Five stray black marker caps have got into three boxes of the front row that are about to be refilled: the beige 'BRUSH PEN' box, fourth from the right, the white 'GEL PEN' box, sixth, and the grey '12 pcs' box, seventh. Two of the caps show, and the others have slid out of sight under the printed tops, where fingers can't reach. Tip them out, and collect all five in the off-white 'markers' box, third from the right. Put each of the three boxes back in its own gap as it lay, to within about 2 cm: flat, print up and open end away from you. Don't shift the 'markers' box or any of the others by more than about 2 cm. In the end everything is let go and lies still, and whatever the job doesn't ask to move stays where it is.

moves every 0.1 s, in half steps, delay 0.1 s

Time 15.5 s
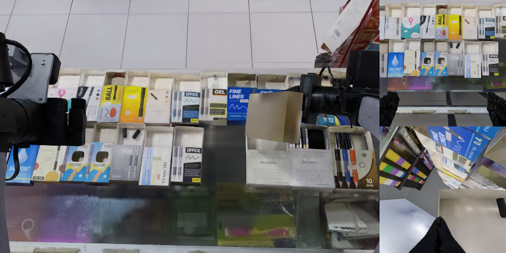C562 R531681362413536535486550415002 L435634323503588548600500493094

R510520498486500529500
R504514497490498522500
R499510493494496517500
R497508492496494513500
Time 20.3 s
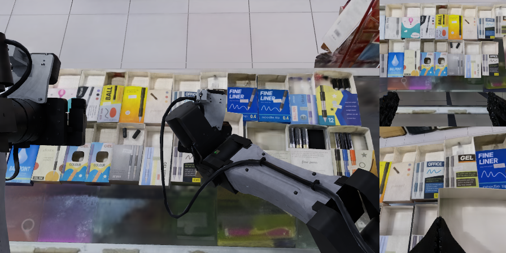C562 R492688350491568572599516497002 L435634323503588548600500493094

R509504513518506486500
R507504512515506487500
R506498512516504490500
R506496512515504492500
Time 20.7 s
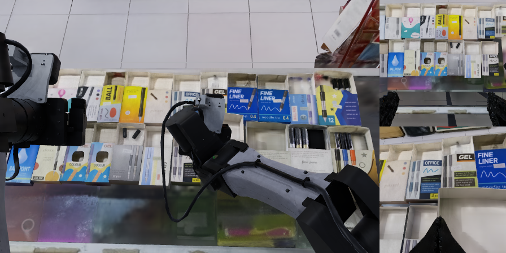C562 R493692350493567574599513498002 L435634323503588548600500493094

R506494510513504491500
R506494512513506491500
R504496511513506491500
R506498510513506491500
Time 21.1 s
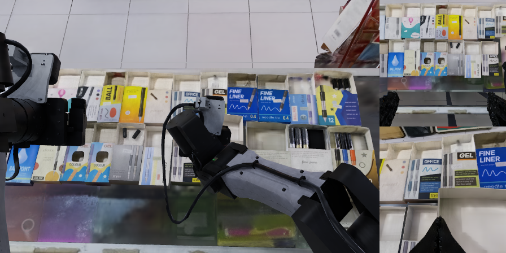C562 R493694351492566574599514498002 L435634323503588548600500493094

R507494508511504490500
R507488508511504490500
R506484510513504491500
R506484510513504491500
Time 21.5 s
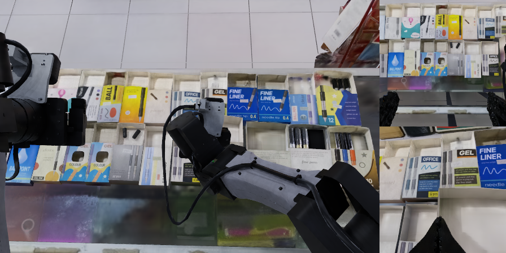C562 R493695351493566574599513498002 L435634323503588548600500493094

R506484510513504491500
R507484508511506490500
R505486507511506492500
R506490505507504495500
